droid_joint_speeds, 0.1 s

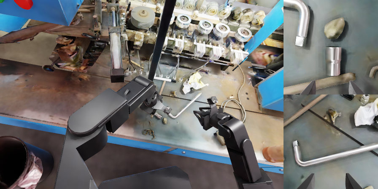R joints -3 30 -2 -116 -36 5 70, 411 -274 130, 69 22 -69, 31 -95 0, 32. L joints 73 4 -91 46 2 -70 8, 468 -95 55, -18 -36 -91, -69 71 -14, 35. Camera 230 88 766, 42 -16 -89, -18 -98 9

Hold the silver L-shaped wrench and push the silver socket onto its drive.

[0.00, 0.00, 0.00, 0.00, 0.00, 0.00, 0.00, 0.68, 0.06, 0.04, -0.25, -0.07, 0.14, 0.06, 0.10, 0.64]
